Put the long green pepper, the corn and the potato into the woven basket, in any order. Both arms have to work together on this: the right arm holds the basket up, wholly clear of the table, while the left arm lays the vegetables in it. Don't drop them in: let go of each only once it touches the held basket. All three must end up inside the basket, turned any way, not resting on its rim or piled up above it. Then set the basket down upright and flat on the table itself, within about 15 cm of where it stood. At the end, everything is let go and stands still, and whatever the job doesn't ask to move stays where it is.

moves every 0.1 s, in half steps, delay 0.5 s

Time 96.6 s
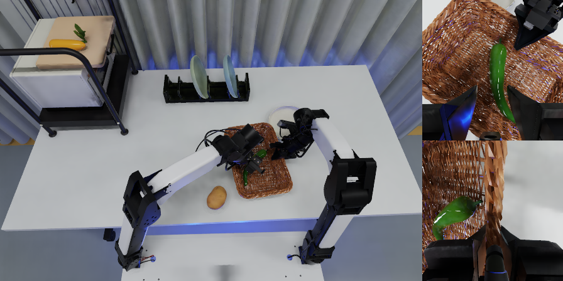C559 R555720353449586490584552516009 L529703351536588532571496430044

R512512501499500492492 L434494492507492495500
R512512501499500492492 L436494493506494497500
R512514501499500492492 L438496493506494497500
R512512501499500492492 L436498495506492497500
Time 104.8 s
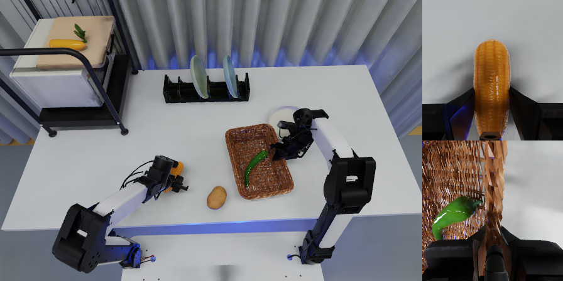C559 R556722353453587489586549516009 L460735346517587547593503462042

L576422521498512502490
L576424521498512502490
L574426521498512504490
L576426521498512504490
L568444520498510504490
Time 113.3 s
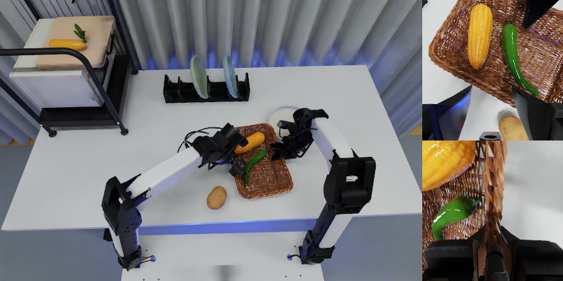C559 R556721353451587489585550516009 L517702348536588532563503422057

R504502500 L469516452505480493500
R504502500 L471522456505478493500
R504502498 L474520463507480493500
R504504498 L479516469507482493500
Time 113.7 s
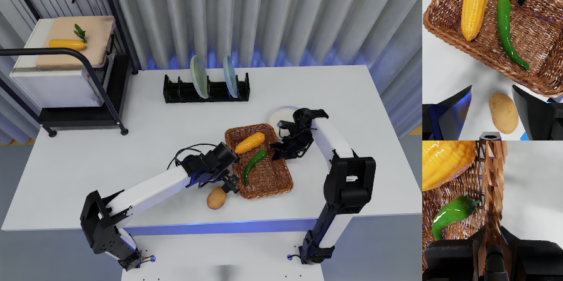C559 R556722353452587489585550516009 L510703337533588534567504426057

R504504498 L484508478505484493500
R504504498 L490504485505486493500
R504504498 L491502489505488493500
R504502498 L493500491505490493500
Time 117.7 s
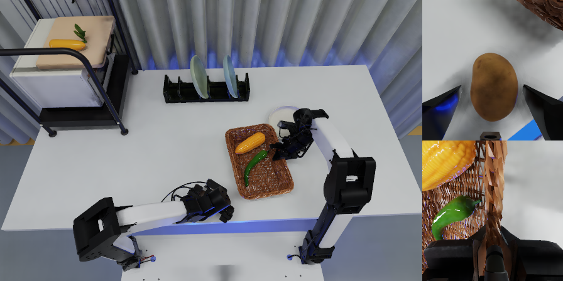C559 R556722353453587489586549516009 L501730323525585546584504446087

hold
hold
hold
L500498500500500500460
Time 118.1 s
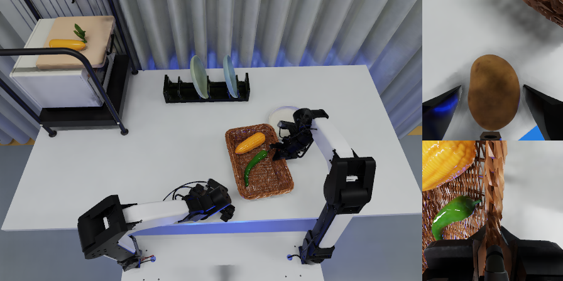C559 R556722353453587489586549516009 L502733324525585546584504446087

L500500500500500500460
L500500500500500500460
L500498500500500500460
L500500500500500500460
L500500500500500500460
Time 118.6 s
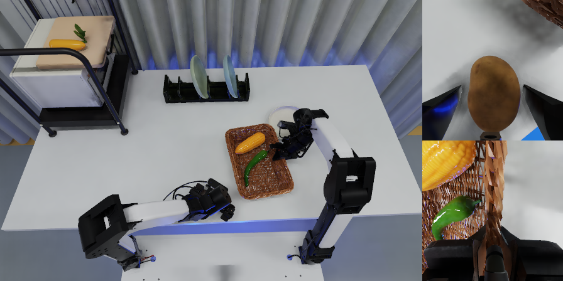C559 R556722353453587489586549516009 L502733324526585546584504446081

hold
L500468500500512500490
L498438500500524498490
L500406500502536498490
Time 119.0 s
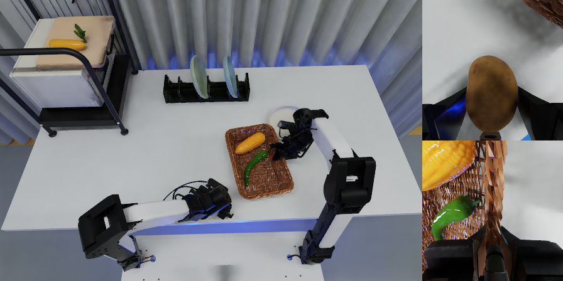C559 R556722353453587489586549516009 L502733324526585546584504446061

L500398498502540500490
L499400494500544502490
L499402492500544502490
L510416497500544502490
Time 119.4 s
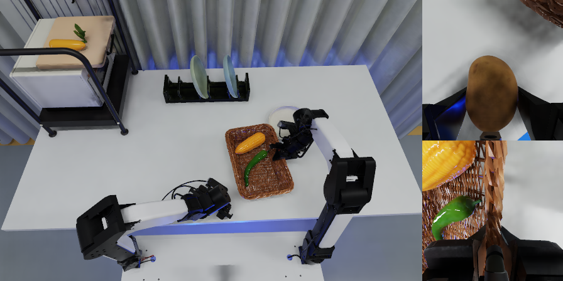C559 R556722353453587489586549516009 L502730324528586544582503442061

L524428503500546502490
L545450511500544502490
L561466515500544502490
L545482509500530500490
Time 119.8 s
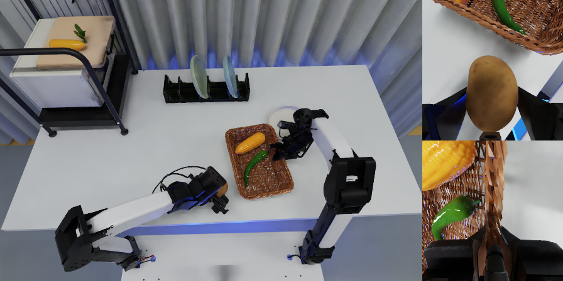C559 R556722353453587489586549516009 L502711325539585537566502425061

L547486511500528500490
L560486517500530500490
L560488517498528498490
L558496517498528498490
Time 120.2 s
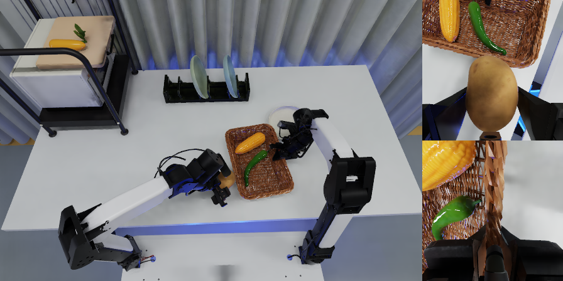C559 R556722353453587489586549516009 L509699328547585525544502410061

L564500519498530498490
L564504517498528498490
L559520513498524498490
L555536510498520498490
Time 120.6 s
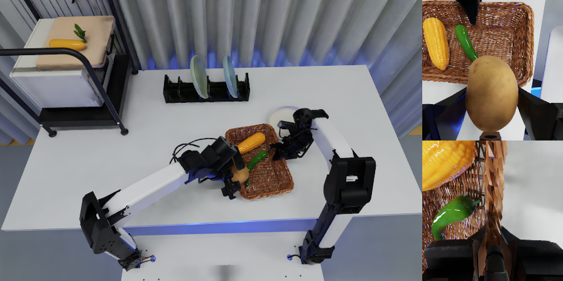C559 R556722353453587489586549516009 L519697332550585516527503404061

L557544511500518498490
L540522505500512498490
L532518502500508496490
L530522501498506496490
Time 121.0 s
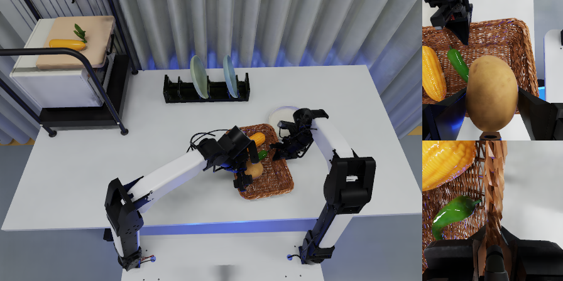C559 R556722353453587489586549516009 L531698337552585507511502401061

L530532501498506498490
L524526501498506498490
L520512500498504496490
L520508498498504496490
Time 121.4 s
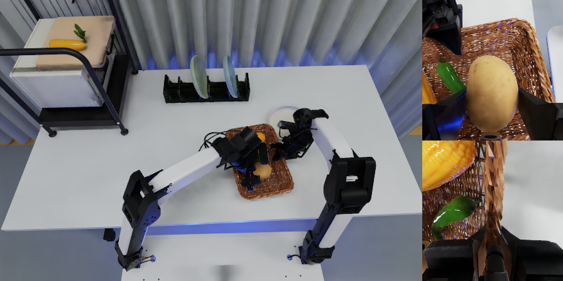C559 R556722353453587489586549516009 L538706339552586503503502400061

L518508498
L516510498
L514510498
L514510498
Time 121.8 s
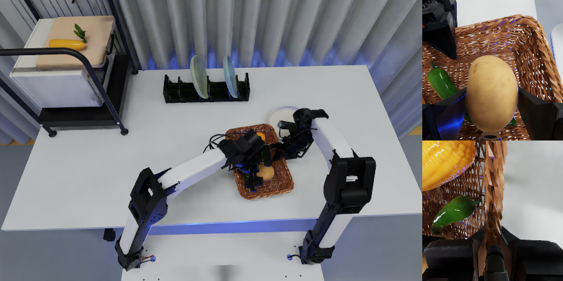C559 R556722353453587489586549516009 L542712340551586502501501400061

L514512498
L511512495498504498490
R494498499 L507510495
R492498497 L505508493
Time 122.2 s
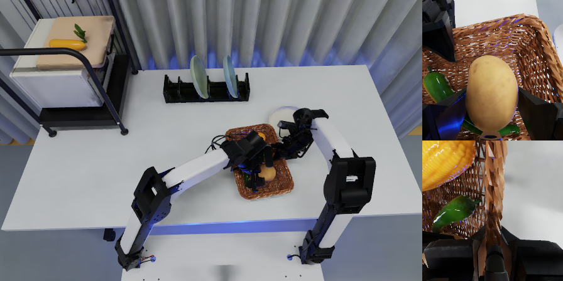C559 R557722353453588489586548516009 L544714341552586501500501400061

R494498497 L503508492
R494498499 L503508492
R494498499 L503508494
R494498499 L503508494
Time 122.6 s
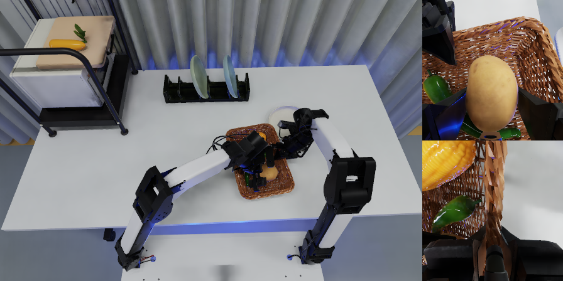C559 R557722353454588490587547516009 L546715341553585502499502400061

R494496499 L501508494
R494496499 L501506494
R494496499 L501506494
R494496499 L501506494
R494496499 L501506494
R494496499 L501508494
R494496499 L501506494
R494496499 L501506494
R494496499 L498506496
R494496499 L498506496
R494496499 L498506496498500502523
R494496499 L498506496498500502523
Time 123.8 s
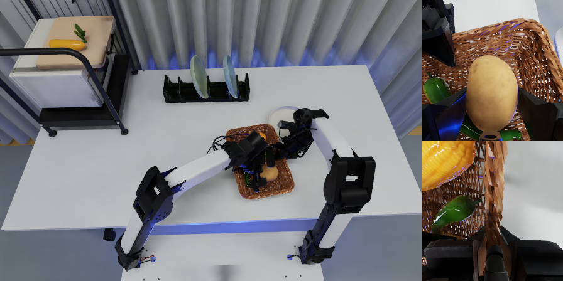C559 R557723353454588489587547516009 L546715341554584501499502400061

R496498500 L498506496498500502518
R510508499501500492492
R514510500501500490492
R514510502501500490492
R514508502503500490492
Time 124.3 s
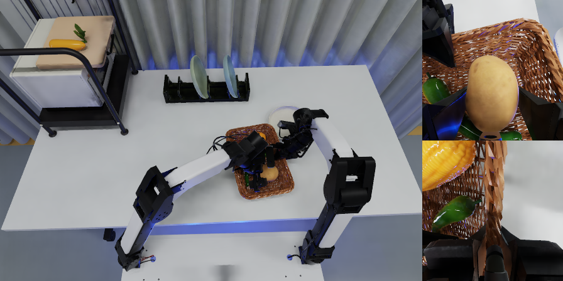C559 R557722353454588489587547516009 L546715341554584501499502400064

R514508502503500490492 L482474498
R514510502501500490492 L464450496
R514510504501500490492 L470456499
R514510502501500490492 L470454499
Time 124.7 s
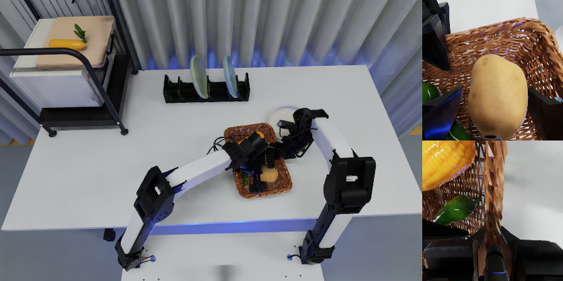C559 R555721353449585489584552516009 L546716340553585500498501400082

R514510502501500490492 L460450493
R514510504501498490492 L455436491
R514526502501498492492 L455432491
R514542502501500492492 L455436491
R514550502501500492492 L457438491
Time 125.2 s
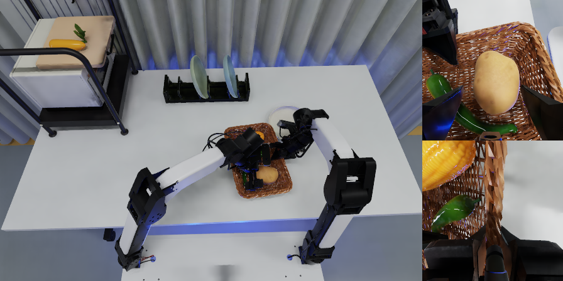C559 R555721353449585490584552515009 L541710340553585500499501400082

R513536506503500492492 L470456495
R513534508503500492492 L476464495
R513538506503500492492 L478466496
R514540504501498492492 L478462497
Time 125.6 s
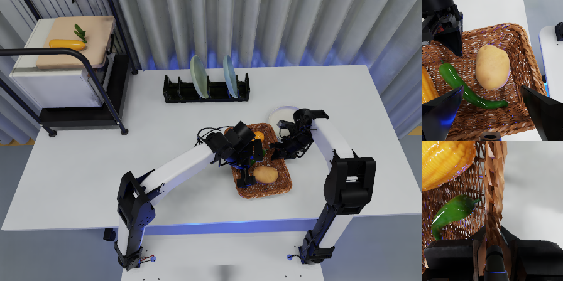C559 R555722353449585489584552515009 L533699338553585500499500400082

R514532504501498494492 L482466496
R514528504503498494492 L486474496
R512522503503500494492 L490480497
R510522503503500492492 L494484499
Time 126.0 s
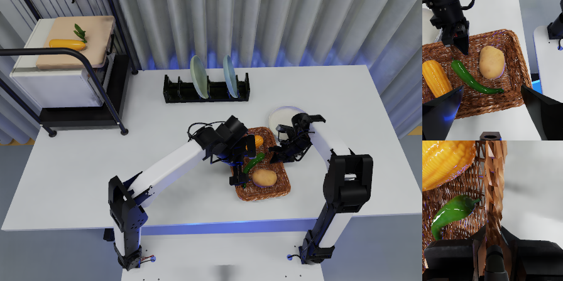C559 R555728353449585489584552515009 L528692337552585499499500400082

R510524503501500492492 L498488502
R510526501501500492492 L500490502
R510526501501498492492 L500490502
R512524501501498492492 L500490500
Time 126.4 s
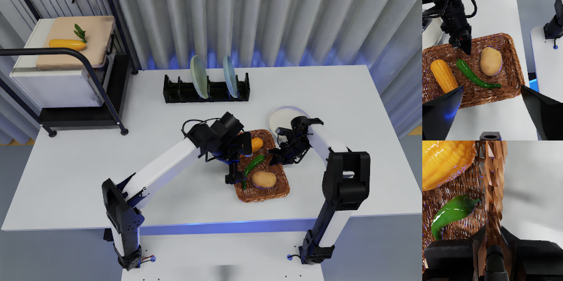C559 R555732353449585489584552515009 L525688337553585499499500400082

R512518503501500492492 L500490500
R512514503501500492492 L500490500
R512512501501500492492 L500490502
R512510501501500492492 L500490502
